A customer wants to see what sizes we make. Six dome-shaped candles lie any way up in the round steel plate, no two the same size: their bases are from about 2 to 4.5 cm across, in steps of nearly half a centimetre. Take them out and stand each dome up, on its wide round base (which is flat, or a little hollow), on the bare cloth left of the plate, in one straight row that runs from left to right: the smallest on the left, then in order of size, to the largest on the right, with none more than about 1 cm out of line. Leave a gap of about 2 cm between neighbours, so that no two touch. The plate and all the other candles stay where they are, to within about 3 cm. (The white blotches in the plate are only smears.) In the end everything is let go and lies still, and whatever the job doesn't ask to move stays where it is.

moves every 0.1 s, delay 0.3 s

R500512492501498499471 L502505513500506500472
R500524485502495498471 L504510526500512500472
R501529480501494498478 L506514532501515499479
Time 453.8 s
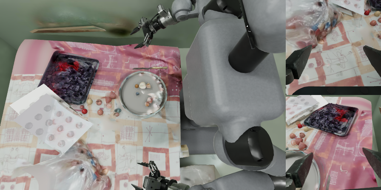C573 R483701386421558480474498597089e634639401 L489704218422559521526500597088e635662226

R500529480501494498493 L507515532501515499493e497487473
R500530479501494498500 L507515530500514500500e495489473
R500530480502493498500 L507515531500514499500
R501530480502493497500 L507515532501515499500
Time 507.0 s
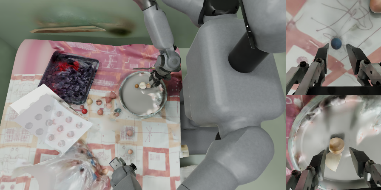C573 R512755342472596495517500401046e496627408 L481758216500600500573500568032e500598193

R497506500 L502486499
R497506501 L501486499
R500505501 L502489500
R501505500 L502491500
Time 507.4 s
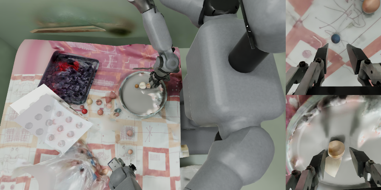C573 R511758341473596495518500402046e494628406 L481751216500600500573500568033e503592191

R500504499 L502493500
R500503500 L502494499
R500503499e496500494 L502494499
R500503499e495500493 L502493499
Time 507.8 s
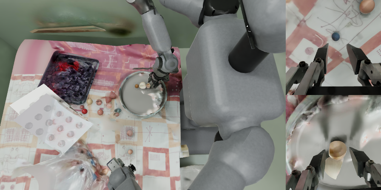C573 R511760342473596495518500402046e494628405 L481747216500600500573500568033e505588191

R499503500 L502494499e499491505
R499502501 L502497499e498494506
hold
hold
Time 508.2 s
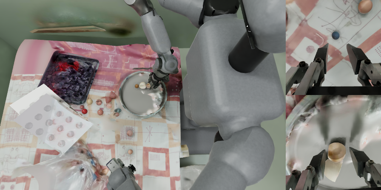C573 R511761341473596495518500402046e493629404 L481744216500600500573500568033e506586191

hold
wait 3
R500500500500500500460 L500489511504498497536
R500500500500500500460 L500479522509497494536
R500500500500500500464 L496473525510497494526
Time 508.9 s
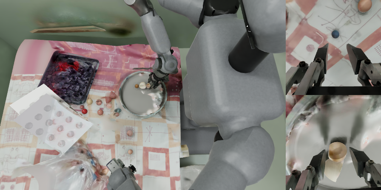C573 R510762342473596495518500402046e493629404 L481744216500600500573500568033e506584192

R500500500500500500468 L495478527509496494509
R500500500500500500468 L495483530509496493500e494494510
R502485499499499502468 L496490528508498494500e490497513
R504470499497497504490 L495494523506499496500
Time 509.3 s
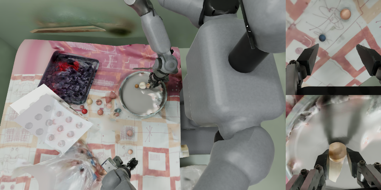C573 R511762342473596495518500402032e493628404 L482736225509599512570485570067e507581192

R506462499496496504490 L498496522505498496500
R504477502498498502490 L498497513503499498500
R497478495496496506490e513492517 L498497518505498497500
R490472488493492511490e518492523 L499497528507497494500e487505512
